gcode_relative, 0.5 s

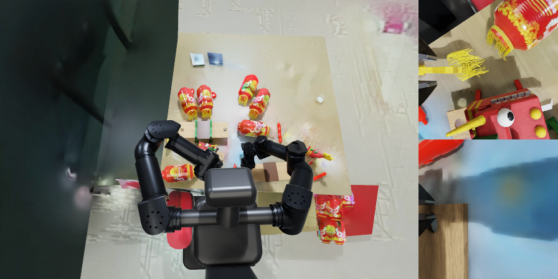R 232 -188 21, -54 -2 -84, 3 -100 0, 11. L 248 36 173, 0 0 -100, 81 -59 0, 25. Camera 32 51 1326, 32 0 -95, -3 -100 -1

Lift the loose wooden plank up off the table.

T1 G91 G1 X30.1 Y11.1 Z37.5 A6.9 B0.3 C-5.3 S0.0
T2 G91 G1 X0.0 Y0.0 Z0.0 A0.0 B0.0 C0.0 S25.4
